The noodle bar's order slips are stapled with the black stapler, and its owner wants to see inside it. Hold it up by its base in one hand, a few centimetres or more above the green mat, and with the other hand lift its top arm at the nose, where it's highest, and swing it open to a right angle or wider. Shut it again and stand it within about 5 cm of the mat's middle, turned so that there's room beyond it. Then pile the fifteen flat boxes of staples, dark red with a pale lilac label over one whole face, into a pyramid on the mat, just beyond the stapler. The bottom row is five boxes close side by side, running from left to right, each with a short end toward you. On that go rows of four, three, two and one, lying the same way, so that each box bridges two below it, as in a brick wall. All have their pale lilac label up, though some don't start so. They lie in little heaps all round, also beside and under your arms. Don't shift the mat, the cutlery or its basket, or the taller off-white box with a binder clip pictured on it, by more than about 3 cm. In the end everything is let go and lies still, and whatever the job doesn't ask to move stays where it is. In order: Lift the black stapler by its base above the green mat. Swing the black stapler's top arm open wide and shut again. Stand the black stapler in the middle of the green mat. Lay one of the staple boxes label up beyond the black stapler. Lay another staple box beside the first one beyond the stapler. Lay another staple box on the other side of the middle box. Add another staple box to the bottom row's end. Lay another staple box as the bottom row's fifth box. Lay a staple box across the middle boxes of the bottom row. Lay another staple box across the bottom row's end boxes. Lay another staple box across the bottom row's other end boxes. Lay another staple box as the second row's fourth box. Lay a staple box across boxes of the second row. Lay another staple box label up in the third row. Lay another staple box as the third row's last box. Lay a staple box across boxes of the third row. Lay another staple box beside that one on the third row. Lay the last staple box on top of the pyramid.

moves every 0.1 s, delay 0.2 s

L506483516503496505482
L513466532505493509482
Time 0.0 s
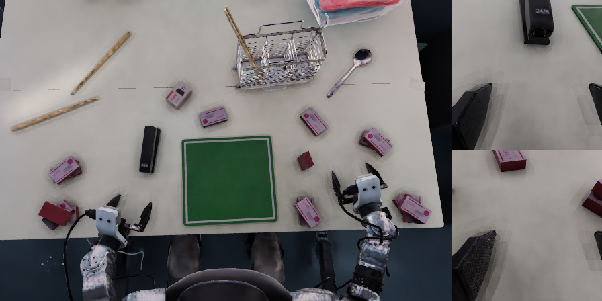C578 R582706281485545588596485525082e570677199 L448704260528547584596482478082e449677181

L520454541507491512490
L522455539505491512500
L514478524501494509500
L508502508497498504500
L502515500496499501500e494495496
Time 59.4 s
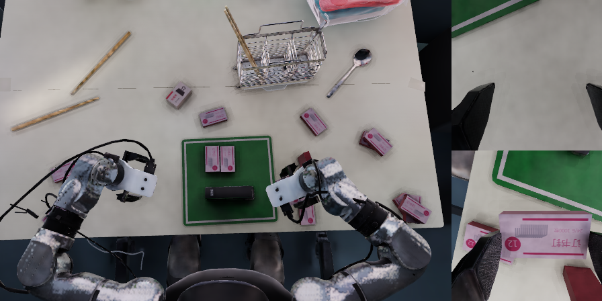C578 R541697265478597491462500592068e579645235 L455698269535594499470510405078e426647225

R483493519500510500490 L461494489506509511500
R483493520500510500490 L460494488506509511500
R482494520500509500490e483494521 L458494488506508512500
R483495520501509500490e482492520 L458494489506508512500
R482496518500510500490 L458494489506508512500
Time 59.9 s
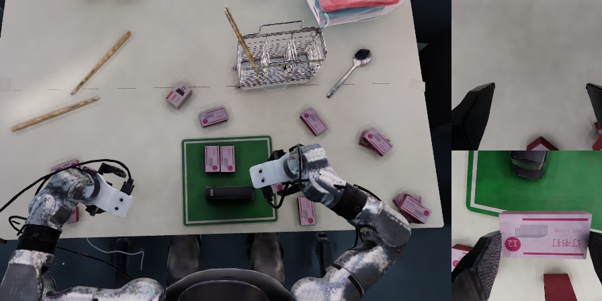C578 R532695272477597493474501597068e573647244 L438696262518598502454510412078e424638217

R481498517499509500490 L457494488505508512500
R482500519500509500490 L457494486505507513500
R483504520501509500490 L456495485504507513500
R484507520502509500490 L456495484504507513500
R487506518502508500490 L457496485504507512500
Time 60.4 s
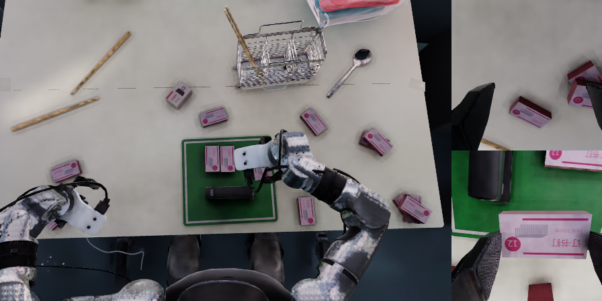C578 R524695279477597495487502599068e564646251 L421693256501600509441508419078e425631212

R489505514502505500490 L458496485503505512500
R492503512502504500490 L463497486502504511500
R493502510503502500490 L468497487501503509500
R494501509503502500490 L473497488501502508500
R495502507 L481502491500500505500
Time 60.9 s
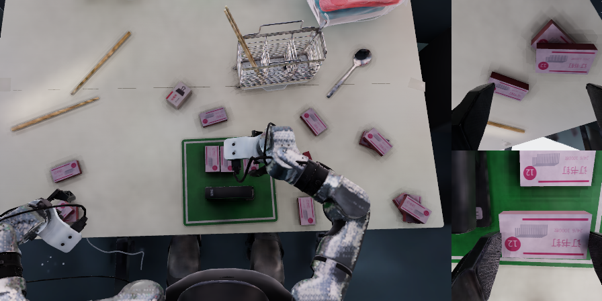C578 R518700283477597496496503600068e558649254 L407691251488598517431504427078e427626210

R496503505 L486506493499498504500
R497503504 L491509495499498502500
R497502504 L492509495499498502500
R497502503 L493509495499498502500
R496502503 L494509496499498502500
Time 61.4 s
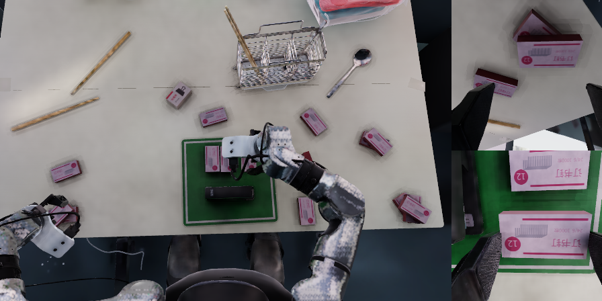C578 R518702284477597497498503600068e556651255 L403693250484597518429502429078e427625209

R496502503 L494508496499498502500
R496500504 L493505495499498502500
R497498504 L493502495499498502500
R497496504 L493501495498498501500
R497496503 L493500495498497501500
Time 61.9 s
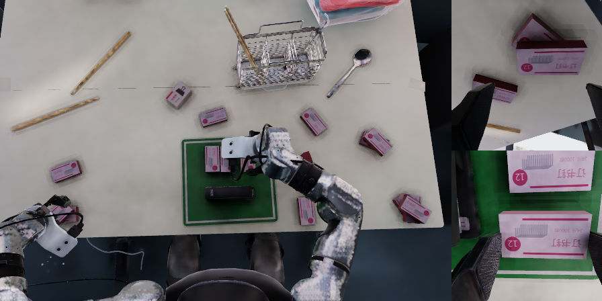C578 R517704284477597497498503600068e556652255 L403696250484597518429502429078e427626210

R497496503 L492499495499497502500
R497496503 L492498497500497502500
R497496503 L494499497
R498497502 L497500497
R498498502 L498501498
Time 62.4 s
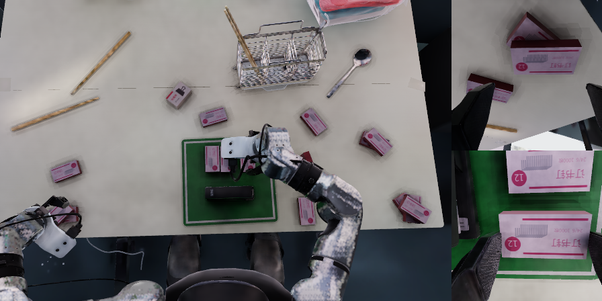C578 R517704285477597497498502600068e556652255 L402696249482597518430500428078e427626210

R499498501
hold
hold
hold
hold
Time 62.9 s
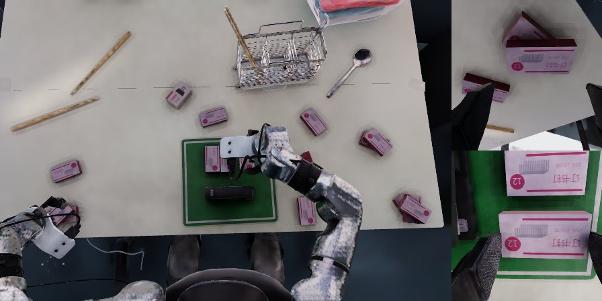C578 R517703285477597498497501600068e556652255 L401696249482597517431500428078e427627210

R500505500 L499513500500499501500
R499509499501500501490 L497527501501498502500
R498515499 L497530502501498502500
R497517498 L498524502
R496515499 L498512501
R497512499 L497504500
R499508499 L497500501
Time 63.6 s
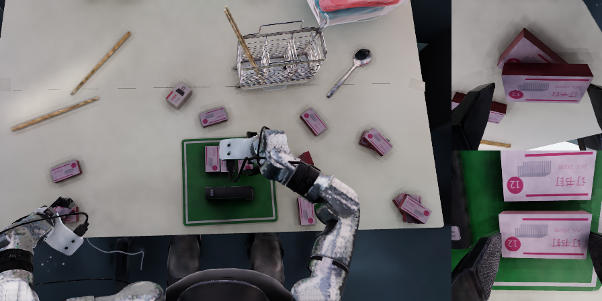C578 R516707285475597500497500600068e555654254 L402706249482597517433500426078e425631212

R500506498
R501504498499500500514
R500504497499500500513
R500503498499499500509
R500503498
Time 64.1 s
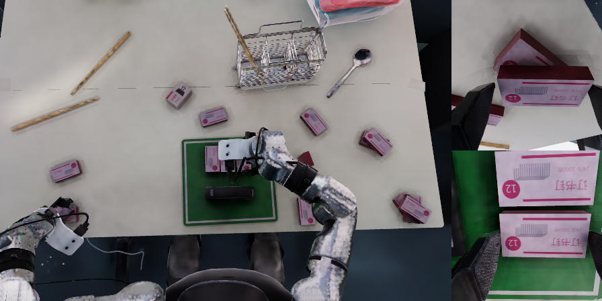C578 R515709285475597500497499600074e554655254 L401707249481597517433499426078e425632212

R500502498
R501502498
R500501498 L500499501501500500477
R500501499 L501499501501500500477
L500499500501500500486
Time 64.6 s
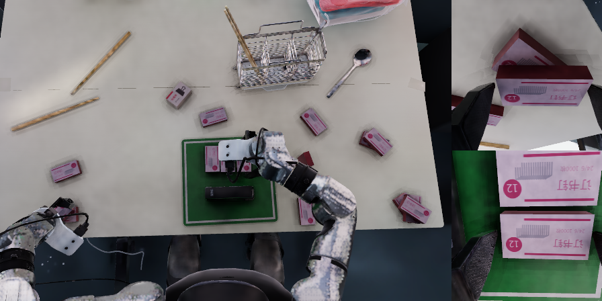C578 R515710285475597499497500600079e554656254 L401707249480597517433499426074e425632212

L501500499500500500488
L500500499500500500488
L500501498499500500488
R500487500
R500474500
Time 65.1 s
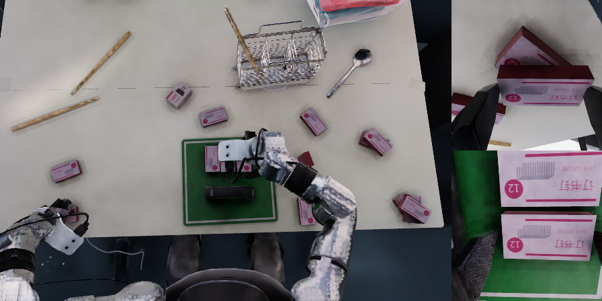C578 R515710285475597499496500600079e555655254 L401706249480596518432500426067e425632212

R506466495500500502500 L500491499
R511467489499501504500 L500481500
R513474485499500505500 L515483507501496500490
R509479485500499505500 L531491515502493499490
R509483486500499505500 L542497519502491499490
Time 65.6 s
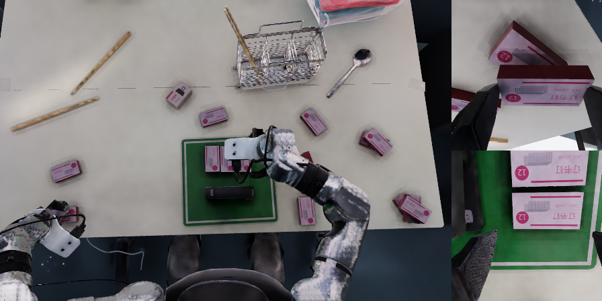C578 R519700283475597500497499600079e560651253 L400703248478596516433497426067e426630211

R511488485499500506500 L543496520502490499490
R512492484499499506500 L543496520502489499490
R514494484500499507500 L544497520501489498490
R507495490500499505500 L530497514501493498490
R507496490500499505500 L529495514502493499490
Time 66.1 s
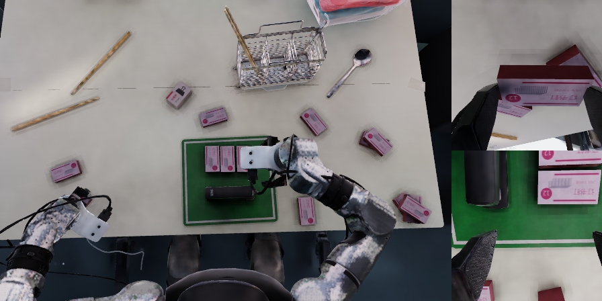C578 R526695277469595499497500600079e569648247 L416701255476596514444498417067e426630212

R510497488500499505500 L531495515502492500490
R516497484500499506500 L542495520502491499490
R515496484501499507500 L541494519502490500490
R514496484501498507500 L539493520503489501490
R514496484501498507500 L538493519503489502490
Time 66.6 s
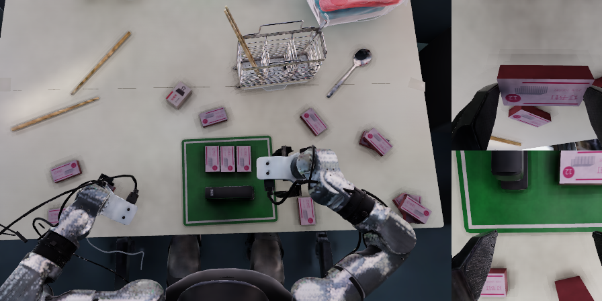C578 R533695271464593498496501600079e576647239 L430701261476597510455498411067e424639217

R514496485501498507500 L538493518502489501490
R514497484501499508500 L538494517502489501490
R514497485501499508500 L537495515501489501490
R514496485501499508500 L537502509498489501490
R515496486502499507500 L536504508497488501490
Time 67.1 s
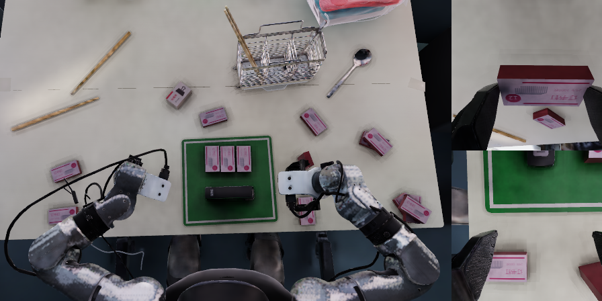C578 R540695265457590497495501600079e582644228 L446698270474596510468501405068e428649232

R516496486501500507500 L536501511498488501490
R509496492501500506500 L523500508499492501490
R509496492501500506500 L524498510500492500490
R513498489501501506500 L530496514501491500490
R519499485500501506500 L542493519502491499490
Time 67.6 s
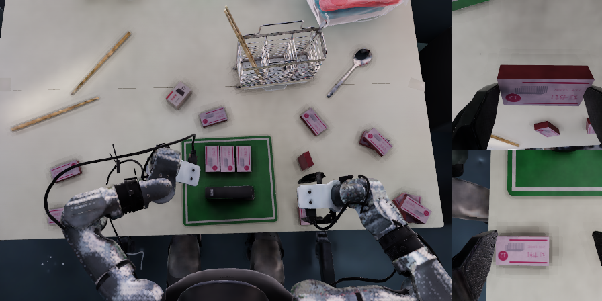C578 R548695258449586496493500600079e584637219 L462699275472596502484497401068e443646249

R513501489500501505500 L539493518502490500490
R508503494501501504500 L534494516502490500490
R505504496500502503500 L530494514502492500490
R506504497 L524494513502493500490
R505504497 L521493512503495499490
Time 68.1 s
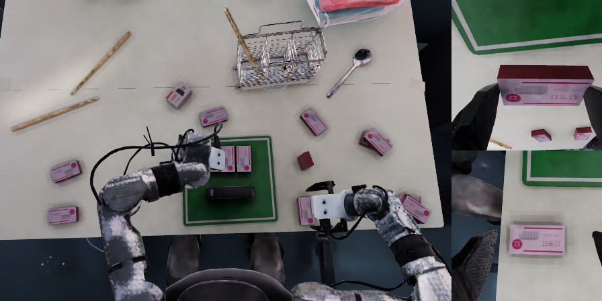C578 R553695253444583496492499600079e584633217 L476699280471596498496497400068e458645257

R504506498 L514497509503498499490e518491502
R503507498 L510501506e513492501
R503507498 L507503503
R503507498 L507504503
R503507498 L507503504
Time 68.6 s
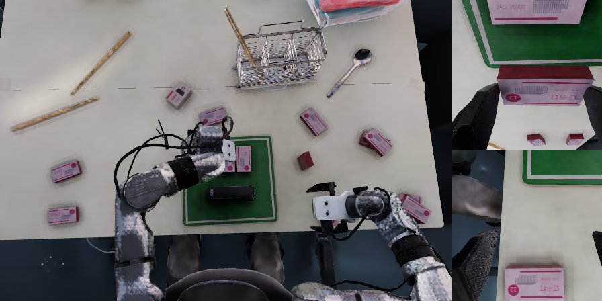C578 R553697253442582497493498600079e584634217 L482700284472596496504497400068e466644258

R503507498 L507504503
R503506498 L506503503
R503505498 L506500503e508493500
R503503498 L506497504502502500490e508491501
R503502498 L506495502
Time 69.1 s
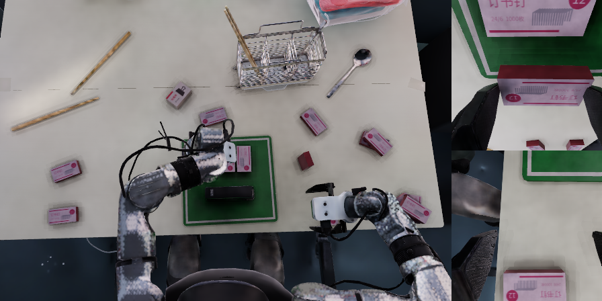C578 R553699253442582497492498600079e585636217 L482704284472596497504498400068e468646258

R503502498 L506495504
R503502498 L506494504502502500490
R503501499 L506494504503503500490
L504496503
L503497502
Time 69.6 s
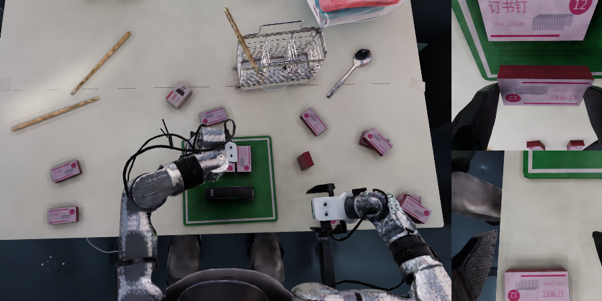C578 R554700252443582497493499600079e585636217 L483704284472596496504497400068e469645258

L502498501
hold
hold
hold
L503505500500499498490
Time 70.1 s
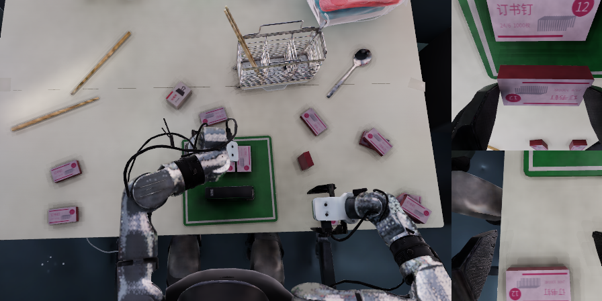C578 R554700252443582497494499600079e585636217 L484703285472596498503499400068e469644258

L505509499500498496490
L504509498500498496490
L502505499
L501508500
L501514499
L502514499
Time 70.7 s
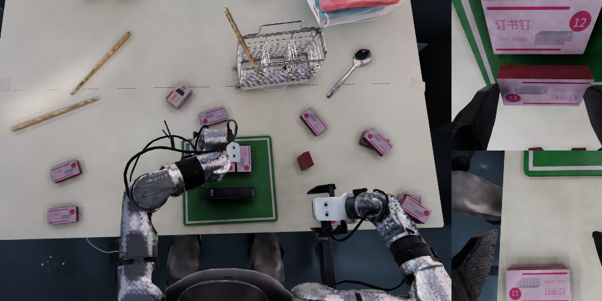C578 R554700252443582497494499600079e585636217 L485705284475597498504499400068e469646258

L503511501
L502506501
L500504501
L499502500500500500514
L499502500500500500512
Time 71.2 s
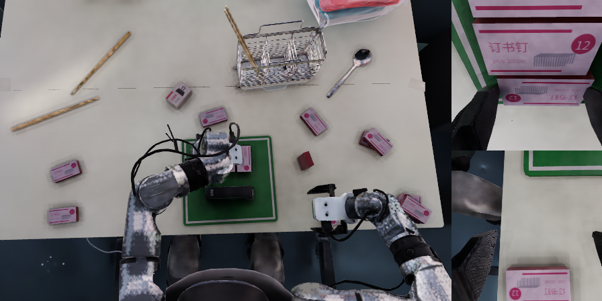C578 R554700252443582497494499600079e585636217 L486709284475597498504499400068e471649258

L499502499499500500509
L499502499
L499502499
hold
hold
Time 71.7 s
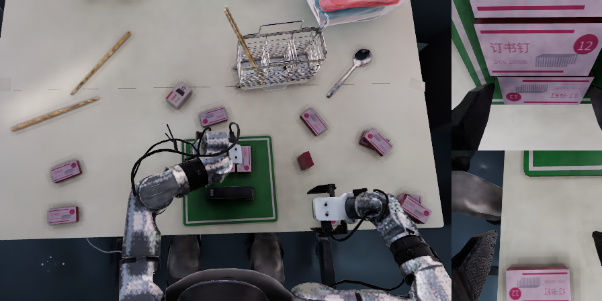C578 R554700252443582497494499600079e585636217 L486709284476597498504499400078e471649258

hold
L500487500
L500474500
L502476504505494497500
L504487505508488494500
L506494508510483491500
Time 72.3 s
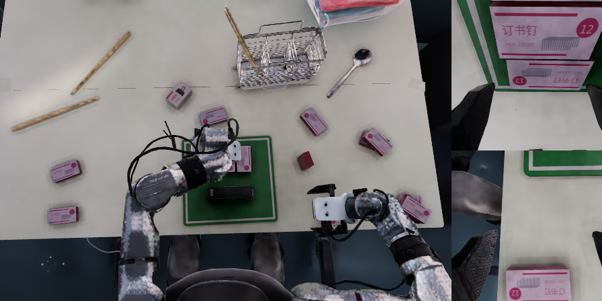C578 R554700252443582497494499600079e585636217 L486704285475597499505501400078e470647258

L506495510511482490500
L507495510512482490500
L506494511512482490500
L507492512513483491500e498506499
L507493512513483490500
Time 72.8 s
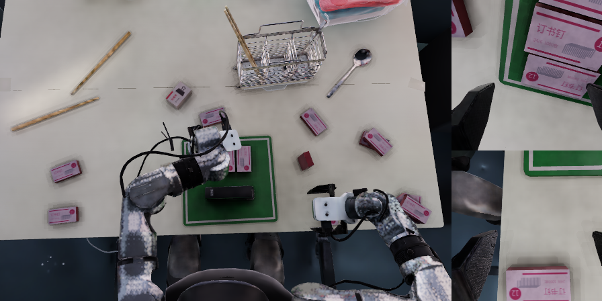C578 R554700252443582497494499600079e585636217 L487703288485598508527512404078e468648258

L508495509511483490500
L510497505509483488500
L510495507510483489500
L510496507510483488500
L510495508510483488500
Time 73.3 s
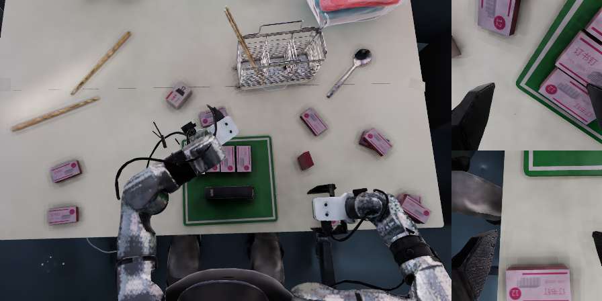C578 R554700252443582497494499600079e585636217 L488700295491596528555528421078e467649258

L511494509511483488500
L511492511512484489500
L510491511512484489500e495512496
L509491512513483489500e493510496
L512492511513484488500
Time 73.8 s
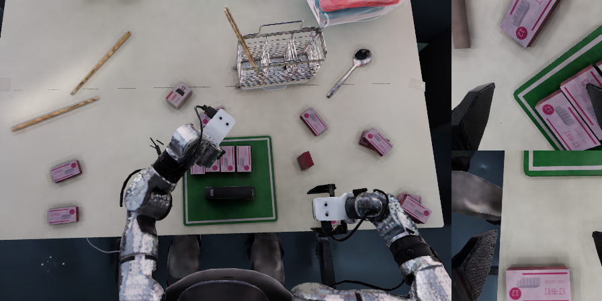C578 R554700252443582497494499600079e585636217 L490700299494591542577531445078e466657256

L513494510513485488500
L512491512513484488500
L511491512514484489500
L510491512514484490500
L509490513515484490500
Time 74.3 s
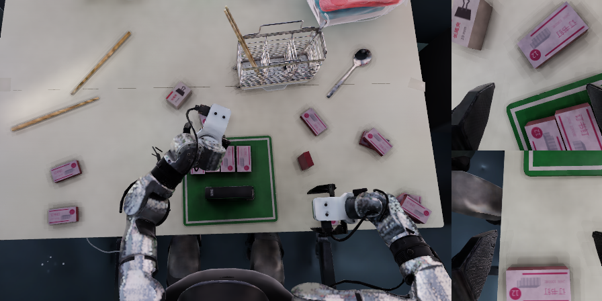C578 R554700252443582497494499600079e585636217 L492699304492583556592527473078e464663253

L508490513514484489500
L508490513514483489500
L508491513514483490500
L507491512515483490500
L505492512514483490500
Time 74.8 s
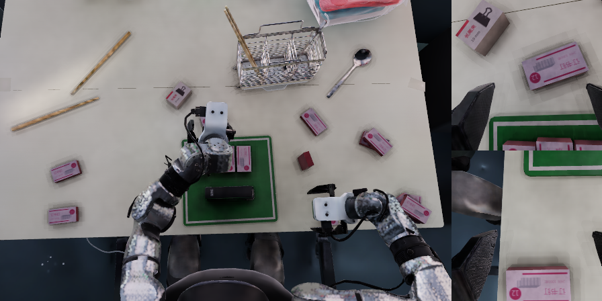C578 R554700252443582497494499600079e585636217 L494698309486572568598517502078e467668251

L505493512514483491500
L506493512514483491500
L504499508510489494500
L502503504506495497500
L503506501
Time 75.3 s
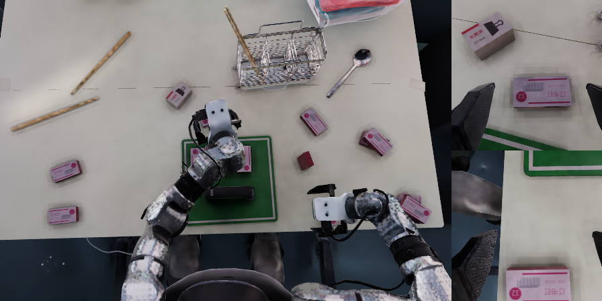C578 R554700252443582497494499600079e585636217 L495696314475561575595503530078e473671249

L505506500
L506506499
L506505499
L506505499
L506502500e505504496
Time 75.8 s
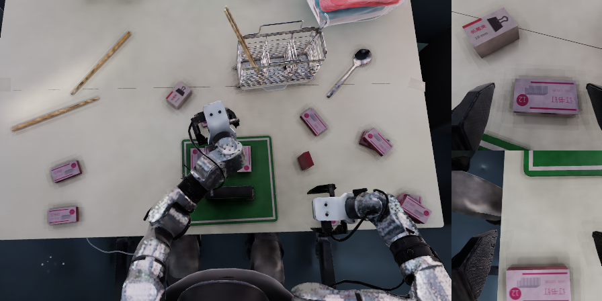C578 R554700252443582497494499600079e585636217 L494700315472559576594501534078e474672248

L506499500
L505497500
L504496500
L505497499
L505497499
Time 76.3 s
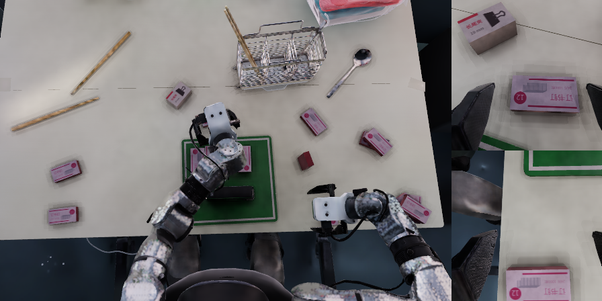C578 R554700252443582497494499600079e585636217 L494701315472559576594501533078e475673247

L505497500
L504498500
L502498500
L502499500
hold
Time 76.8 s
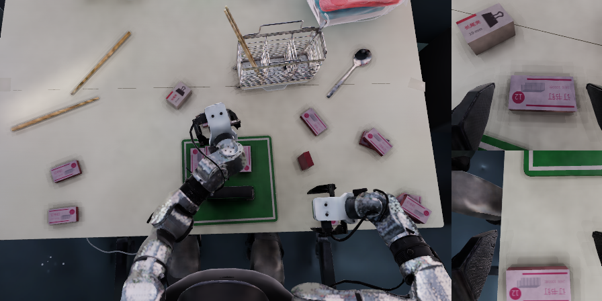C578 R554700252443582497494499600079e585636217 L495701315473558577595501533078e475673247

hold
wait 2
L500499502492500497500
L500499504484501495500
L500512502484501495500
L499528499488500497500
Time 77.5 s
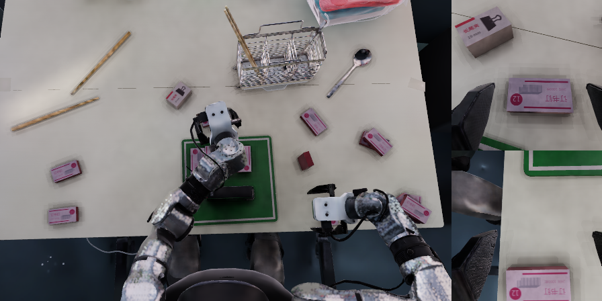C578 R554700252443582497494499600079e585636217 L495699316475561575595500532078e476672247

L499530498494500498500
L498524500
L498512501
L498508500
L498503499500500501477
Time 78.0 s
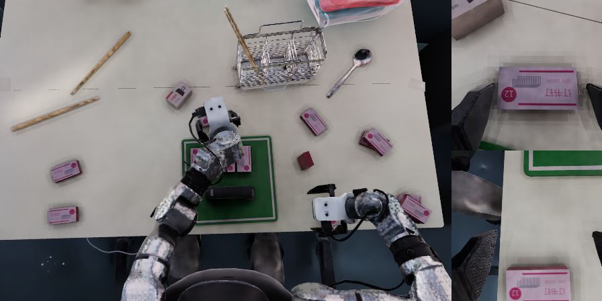C578 R554700252443582497494499600079e585636217 L496708316479571567595499531078e478669250

L498502499500500501477
L500501500500500500486
L500500500500500500488
L499501500500499500488
L499500500500500500488
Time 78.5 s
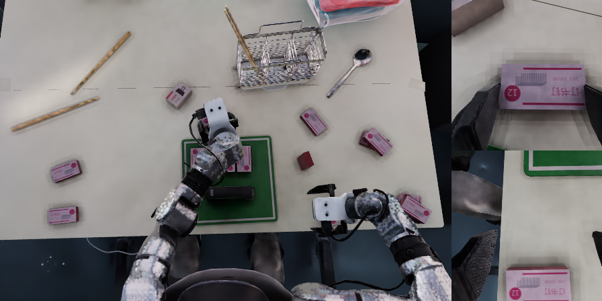C578 R554700252443582497494499600079e585636217 L496709316479571567595500531068e478669249

hold
hold
L500491499
L500481500
L506482496500508499490
L513487492500516499490
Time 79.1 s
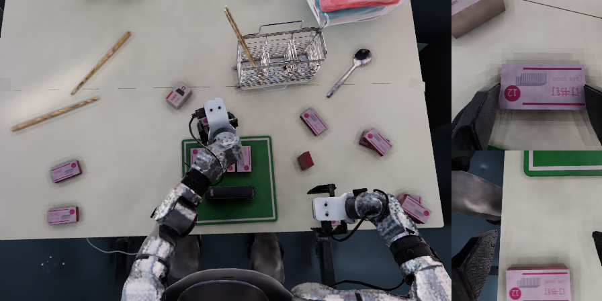C578 R554700252443582497494499600079e585636217 L495707316478570568595500530068e477669249

L517491489500522499490
L519492487500524499490
L519493486500525499490
L520493486500525499490
L520493486499525499490
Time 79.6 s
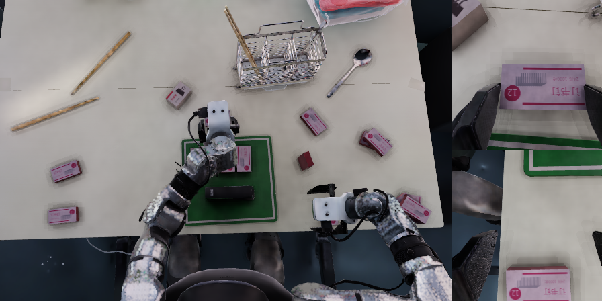C578 R554700252443582497494499600079e585636217 L499703313494571571600501507068e471671249

L519494486499524498490
L518494486499524498490
L518492486500524498490
L518493486500524499490
L518493486500524498490
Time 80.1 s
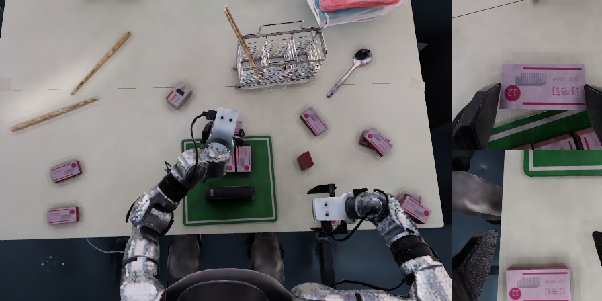C578 R554700252443582497494499600079e585636217 L506702307520571567596501471068e465670249

L517493487500524499490
L515493488500523499490
L515493488500523499490
L514494488500523499490
L514494489501523499490e498491504
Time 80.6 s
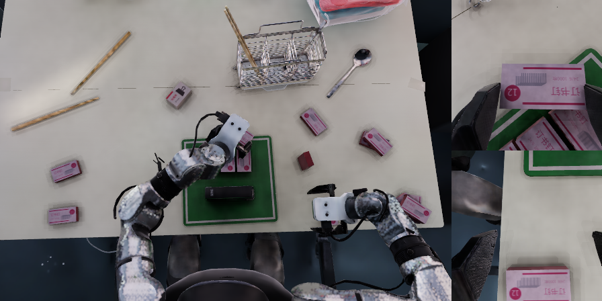C578 R554700252443582497494499600079e585636217 L514700301543572555579499439068e460666251

L515493489501522498490e499491504
L515492490501522498490
L515491490501522498490
L514492491501522498490
L512494492501521499490
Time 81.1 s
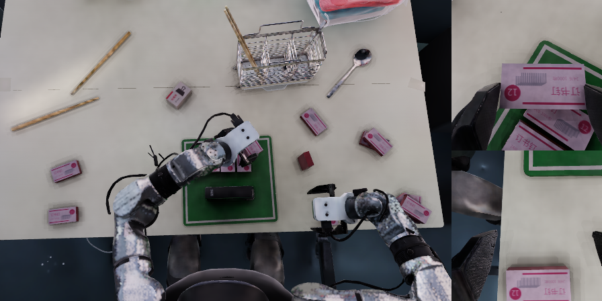C578 R554700252443582497494499600079e585636217 L521699294560572535552498415068e459662253

L512493492501522499490
L512493492501522498490
L513493492500522498490
L513492492501520498490
L509493497501513498490
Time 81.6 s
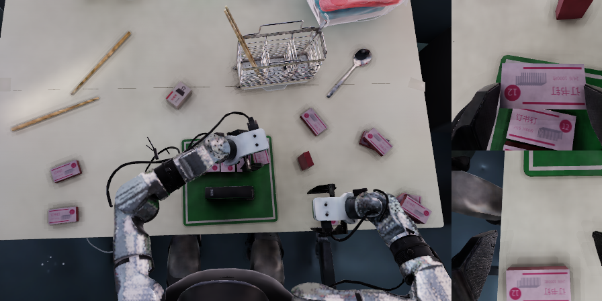C578 R554700252443582497494499600079e585636217 L526698288569572511519498402068e461657255

L502498502501505498490
L500501505
L500502505
L499504505
L500503505
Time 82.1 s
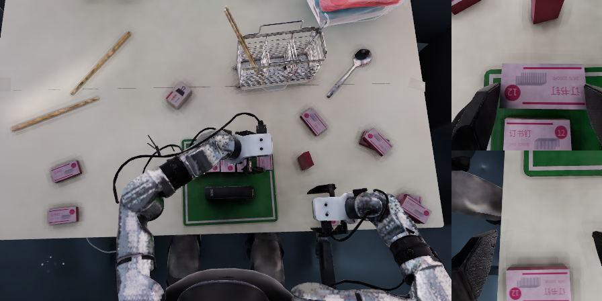C578 R554700252443582497494499600079e585636217 L529699286570572500502498400068e464656256

L500503505
L500502505
L500500505
L500497505
L501496505
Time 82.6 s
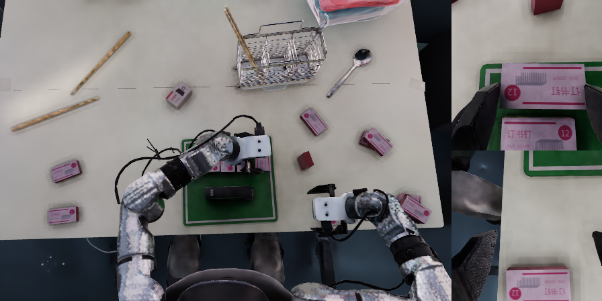C578 R554700252443582497494499600079e585636217 L528702286570572500502498400068e464658255

L501495505
L501495505
L501495505
L501495504
L501496503
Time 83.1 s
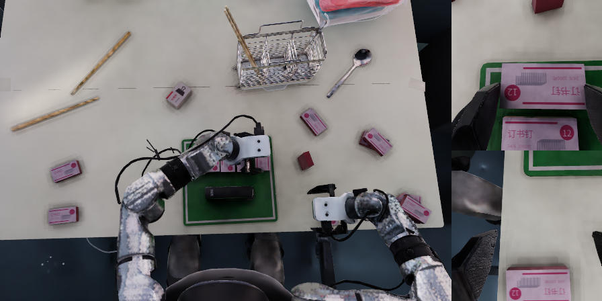C578 R554700252443582497494499600079e585636217 L528703286570572501503498400068e464658255

L501498501
hold
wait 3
R514495500500499500500 L499505498
R528490499499498500500 L497510496501501499490
R538486499499498500500 L497515496
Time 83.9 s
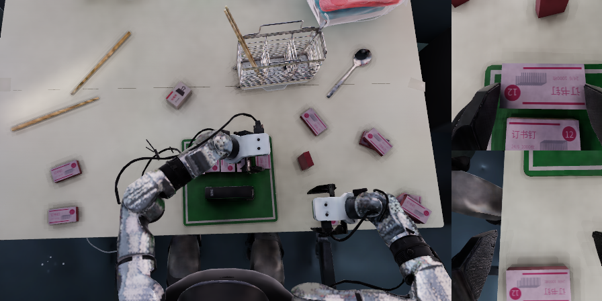C578 R555700252443582497493499600079e585636217 L528702287571571501504498400068e464658255

R540485499499498500500 L497517498
R526501500 L498515499
R512516501 L496512500
R503529501 L497507499
R503534499 L499504498
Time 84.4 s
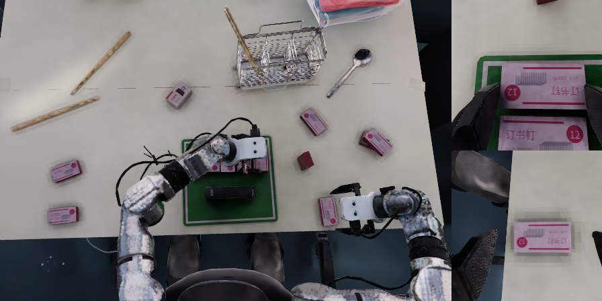C578 R568697252443582494491501600079e585638217 L527707286572569502504499400068e464661254

R503529500 L499503498500500501514
R503523500 L499503498500500501512
R503513500 L499503497499501501509
R502506500 L499503497
L499490498
